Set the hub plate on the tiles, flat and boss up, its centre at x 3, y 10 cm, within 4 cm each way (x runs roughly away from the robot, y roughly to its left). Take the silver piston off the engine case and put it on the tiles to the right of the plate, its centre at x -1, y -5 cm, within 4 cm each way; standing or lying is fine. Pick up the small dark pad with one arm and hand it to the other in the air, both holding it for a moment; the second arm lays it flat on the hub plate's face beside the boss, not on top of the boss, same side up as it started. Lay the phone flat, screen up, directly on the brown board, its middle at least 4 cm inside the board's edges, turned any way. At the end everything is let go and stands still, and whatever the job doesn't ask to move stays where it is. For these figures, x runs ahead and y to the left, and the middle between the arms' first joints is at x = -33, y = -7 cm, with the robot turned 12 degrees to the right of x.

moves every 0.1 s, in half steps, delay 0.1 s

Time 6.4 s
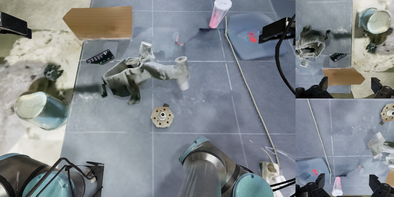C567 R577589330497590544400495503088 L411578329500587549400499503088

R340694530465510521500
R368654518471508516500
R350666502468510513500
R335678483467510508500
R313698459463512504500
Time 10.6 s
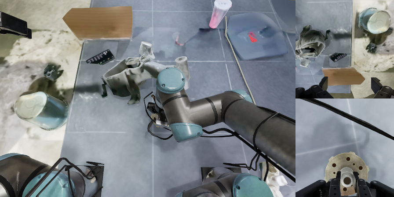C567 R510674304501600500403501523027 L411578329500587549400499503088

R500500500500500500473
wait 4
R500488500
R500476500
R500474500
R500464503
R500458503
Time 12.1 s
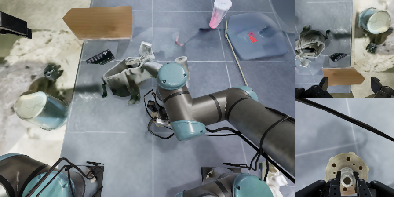C567 R510669303501600499403501523027 L411578329500587549400499503088

R500494503
R500496503
hold
hold
hold
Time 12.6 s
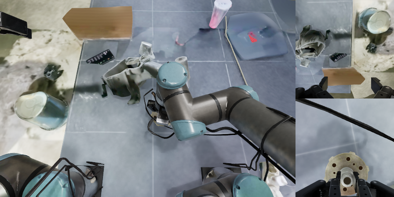C567 R510668304501600500403501523027 L411578329500587549400499503088

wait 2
R490500501500502500490
R464498503500504500490
R425496504500508500490
R381496501500512500490
R345498493500514500490
R318500482500516500490
R309506469500518500490
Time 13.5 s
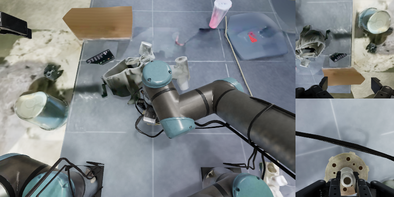C567 R497667304501600500404501528027 L411578329500587549400499503088

R320508461500516500490
R356510461500512500490
R402508470500508500490
R441506480
R469504487
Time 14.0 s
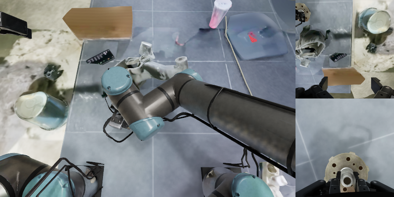C567 R474668300501600500406500535027 L411578329500587549400499503088

R485502492
R494502497
hold
hold
R504500502
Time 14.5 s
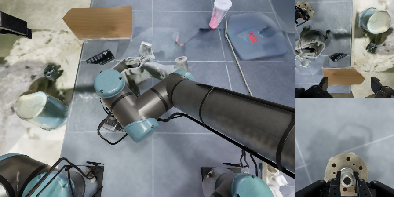C567 R470668299501600500406501535027 L411578329500587549400499503088

R504500502
R504500502
R504500502
hold
hold
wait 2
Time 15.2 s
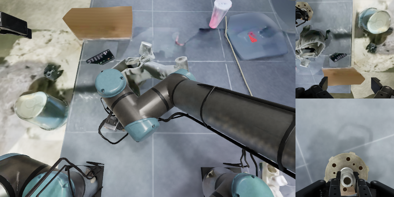C567 R471668299501600500406501535027 L411578329500587549400499503088

hold
R484498506500502500490
R442494523500506500490
R385492543500512500490
R326494556500516500490
R288500559500520500490
R281508551500520500490
R313512536500518500490
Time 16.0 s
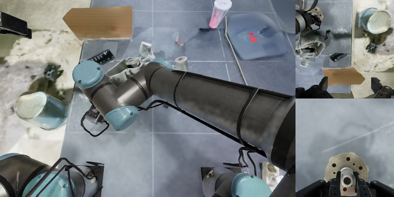C567 R453667306500600500409500541027 L411578329500587549400499503088

R369512520500512500490
R419510509500508500490
R457506504
R479504500
R490502501
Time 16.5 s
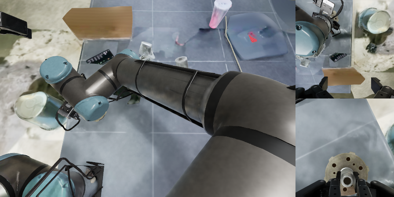C567 R434668309500600500412500547027 L411578329500587549400499503088

R494502500
hold
hold
hold
hold
